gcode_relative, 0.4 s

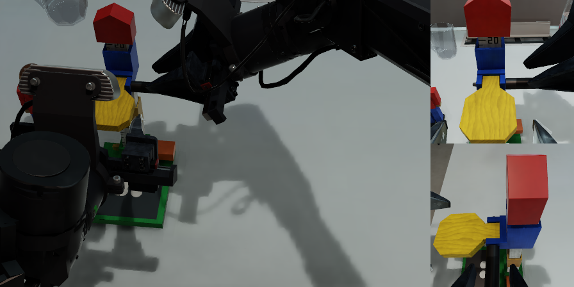R 413 59 186, 4 86 -51, 100 -6 -1, 26. L 350 110 180, 96 -6 -26, -6 -100 1, 63. Camera -31 -29 623, 63 5 -77, 7 -100 0

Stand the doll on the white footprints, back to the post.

T1 G91 G1 X-18.0 Y-43.9 Z-26.0 A3.6 B-0.2 C0.6 S27.2
T2 G91 G1 X-38.8 Y40.1 Z-1.5 A-0.5 B-0.3 C4.3 S64.5
